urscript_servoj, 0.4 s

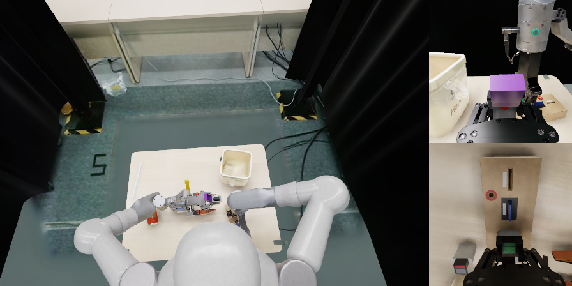R joints 94 31 -127 -115 -22 -15 56, 283 -106 57, 0 0 -100, -23 97 0, 20. L joints -63 44 116 -83 -71 -44 -40, 340 -2 149, 0 -100 0, -100 0 0, 30. Camera 48 -8 1299, 46 -1 -89, -6 -100 -2
servoj([1.6456, 0.5414, -2.2126, -1.9984, -0.3807, -0.2681, 0.9750]) # right
rq_move(182) # right
servoj([-1.0969, 0.7702, 2.0159, -1.4400, -1.2377, -0.7726, -0.7054]) # left
rq_move(145) # left

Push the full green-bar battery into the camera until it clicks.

servoj([1.7287, 0.5753, -2.1731, -2.0571, -0.2953, -0.2973, 1.0268]) # right
rq_move(255) # right
rq_move(255) # left
